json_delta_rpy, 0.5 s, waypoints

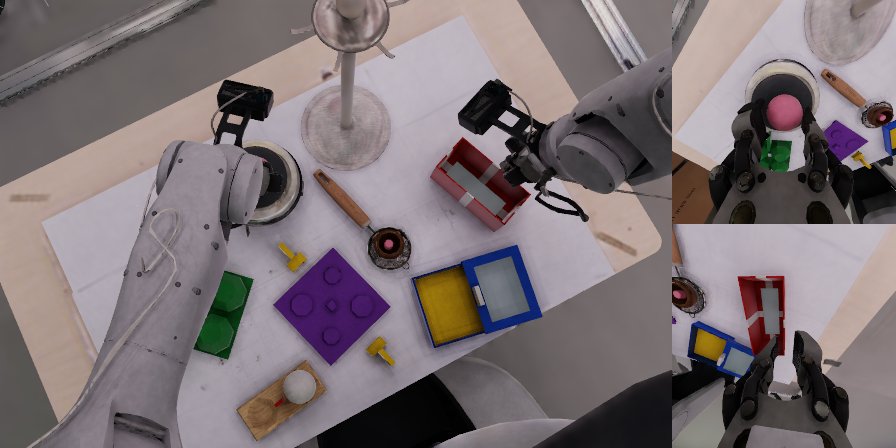R 340 -327 110, 24 9 -97, 34 -94 0, 20. L 497 13 106, 23 -19 -96, -64 -76 0, 47. Camera 230 20 1024, 16 -8 -98, -46 -89 0

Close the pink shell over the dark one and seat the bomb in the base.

{"right": {"position": {"x": -0.1, "y": 0.0, "z": 0.0}}, "left": {"position": {"x": -80.3, "y": -48.3, "z": 29.0}, "rotation": {"roll": -1.3, "pitch": 0.9, "yaw": -17.0}, "grip": 0.35}}
